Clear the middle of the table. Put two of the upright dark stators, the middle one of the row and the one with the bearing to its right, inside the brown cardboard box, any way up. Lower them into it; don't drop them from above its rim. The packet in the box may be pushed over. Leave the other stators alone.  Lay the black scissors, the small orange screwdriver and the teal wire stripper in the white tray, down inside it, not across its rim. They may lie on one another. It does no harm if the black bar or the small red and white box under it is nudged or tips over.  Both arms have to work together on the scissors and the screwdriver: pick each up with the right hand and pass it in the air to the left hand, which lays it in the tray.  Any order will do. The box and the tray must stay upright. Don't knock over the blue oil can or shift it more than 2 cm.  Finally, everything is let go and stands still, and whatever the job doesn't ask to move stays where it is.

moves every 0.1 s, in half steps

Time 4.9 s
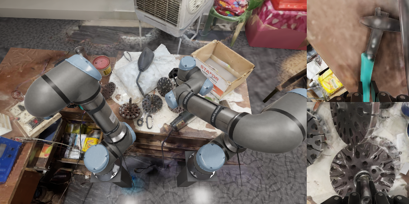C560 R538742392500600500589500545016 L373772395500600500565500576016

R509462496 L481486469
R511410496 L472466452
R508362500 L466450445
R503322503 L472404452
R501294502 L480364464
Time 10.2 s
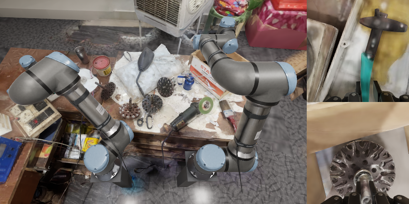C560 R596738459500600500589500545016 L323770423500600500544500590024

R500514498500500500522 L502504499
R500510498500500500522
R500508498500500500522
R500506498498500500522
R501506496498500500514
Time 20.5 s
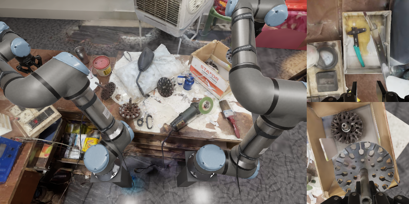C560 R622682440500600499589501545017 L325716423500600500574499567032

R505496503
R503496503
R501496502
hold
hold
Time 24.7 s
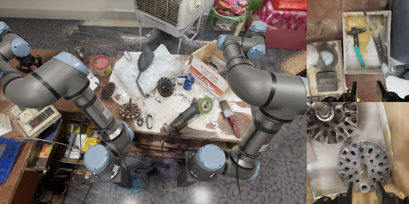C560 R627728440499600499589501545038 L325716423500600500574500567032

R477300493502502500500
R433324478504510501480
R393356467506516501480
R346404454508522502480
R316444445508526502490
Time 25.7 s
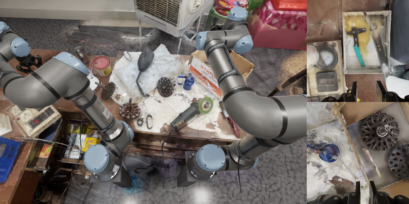C560 R583702428498600506597500525018 L325716423500600500574500567032

R276510429509532504500
R276510429510532502500
R276510429508532502500
R276510431508532502500
R276510431509532504500
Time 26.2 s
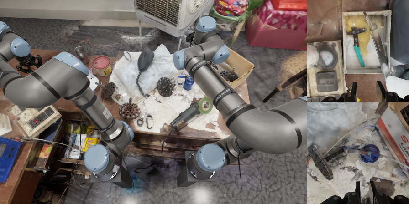C560 R549703418498599511600501509018 L325716423500600500574500567032

R278514432509532504500
R278518432509530504500
R284546439509530504500
R291570445507528504500
R322616463508524502500
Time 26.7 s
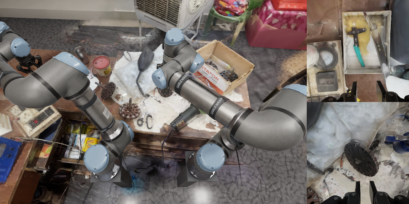C560 R515708409498599515600503493018 L325716423500600500574500567032

R349652477506522501500
R394684496504516501500
R430702510502510500500
R461690518
R481672520
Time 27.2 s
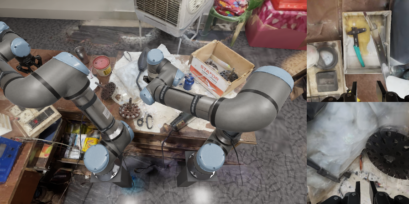C560 R499734409499598517599503485018 L325716423500600500574500567032

R494632517
R499600514
R502568509
R503546505
R503528503
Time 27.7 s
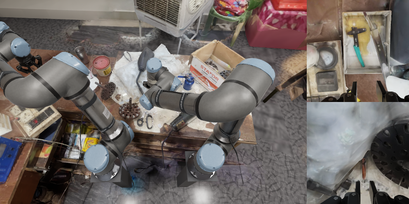C560 R498748411499598518599503485018 L325716423500600500574500567032

R504516501
R504510501
R504506499
R502504499
hold
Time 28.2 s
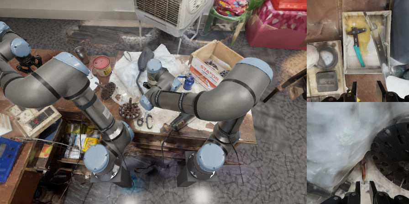C560 R498750411499598517599503485018 L325716423500600500574500567032

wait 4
R500516500
R500536500500498500500
R499556504
R501572506
R500566508
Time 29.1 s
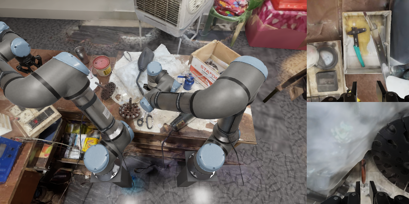C560 R499756411499598517599503486018 L325716423500600500574500567032

R500558508
R501542506
R499530504
R500520502
R500512502
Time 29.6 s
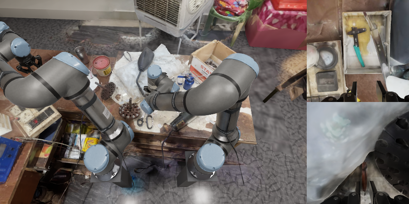C560 R499762412499598517599503486018 L325716423500600500574500567032

R500506502500498500483
R500504502500498500483
R500502502500498500483
hold
R500500502500500500493
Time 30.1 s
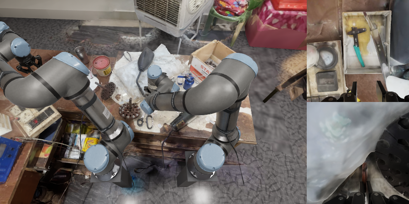C560 R499763412499598517599503487007 L325716423500600500574500567032

R500500500500500500493
R500500500500500500493
R498498481 L518494492503502497500
R495496460 L539490484506502493500
R492494430 L586480465512504482500
R487492407 L629468448519508474500
R486470409 L667460434524510467500
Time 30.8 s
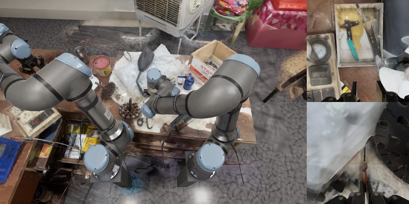C560 R498762405499599517599503487007 L333715420507600504575492565032

R487448415 L692456426528510461500
R492396437 L705452421530512460500
R494350455 L713452416532512458500
R495312470 L715450415532512458500
R492282482501500502493 L717450415532512458500
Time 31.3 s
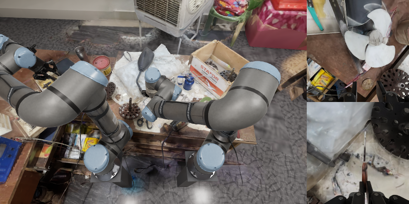C560 R496747396499599517599503487007 L363708408528594518575467558032

R463278483498490516493 L717450415533510456500
R437282481496482528493 L717450415533510456500
R389324476491466547493 L717450415533510456500
R350362475487454563493 L717450415533512456500
R321406475487444575493 L718458421532512458500
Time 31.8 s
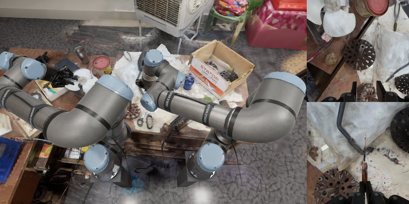C560 R484719393481597512598520498007 L396700395550581531567442546032

R301436474484436585493 L716466427530510460500
R292458474485434589493 L689490454524508469500
R289468473485432589493 L664514477518506475500
R312474477487440581493 L620526495512504484500
R335478478488448571493 L587530506508502492500
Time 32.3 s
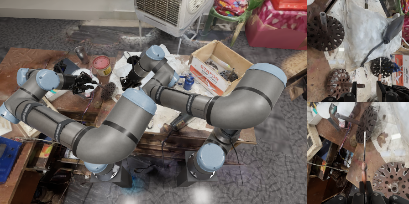C560 R454713389440580491576560524007 L422699388563568537558427535032

R377482483491460555493 L558526507505502495500
R409486487492470541493 L537520509
R438490492496480528493 L521514505
R460492495498486518493 L512508503
R476494498500492510493 L506504501
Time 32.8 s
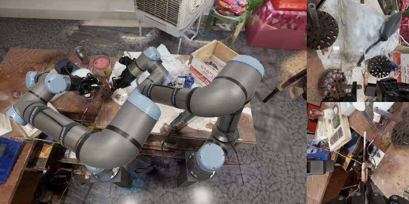C560 R440711387427565478557575532007 L428702389564567538558425534032

R486496499499496506493 L504502501
R492496500
R496496501
R498496501
hold
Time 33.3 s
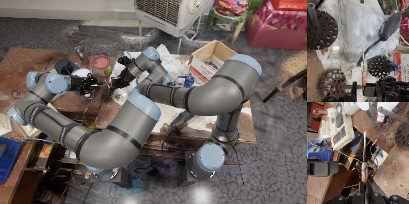C560 R439711387426564477556576533007 L428702389564567538558425534032

hold
hold
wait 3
L511512507500500500492
L523526514500500500492
L536542521500502500492
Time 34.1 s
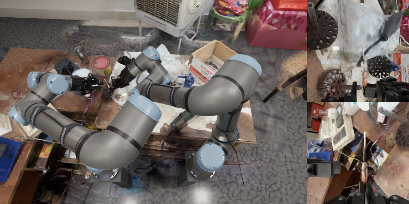C560 R439710387426563477556577532007 L430703390564567538558425533029

L547552525
L544550525
L540542522
L529532517
L522522511
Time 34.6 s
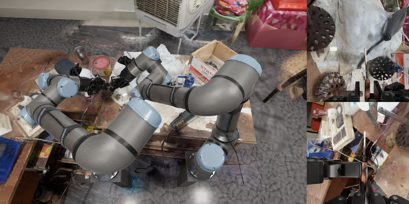C560 R439710387426563477556577532007 L435709393564567537558425533024

L513514507
L507508504
L503506503500500500476
L501504502500500500476
L501502502500500500476
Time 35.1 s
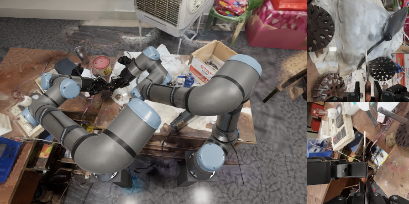C560 R439710387426563477556577532007 L437711394564567537558425533024

hold
L500500500500500500490
L500500500500500500491
L500500500500500500491
R499500498500500500514 L500500500500500500491
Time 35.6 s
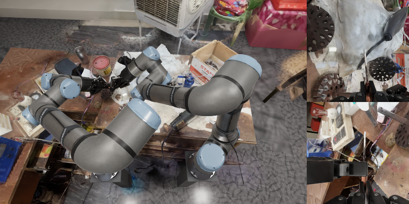C560 R439711387426564477556576532007 L437711394564567537558425533010

R500500498500500500514
R516484504500500500514
R533470510500500500514
R572454507504504493500 L476502505497498505491
R606442502506508485500 L455504508494496509491
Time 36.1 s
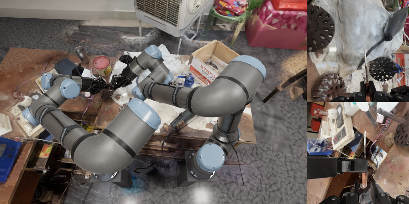C560 R443707388427564477556576533021 L436711394564567537558426533010

R634464463514520466500 L401508520485494521491
R652490429520532449500 L351510531477490529491
R662518396526542434500 L310512540471488538491
R669536375530548425500 L284514544465486543491
R673552368533550419500 L269516547464486547491
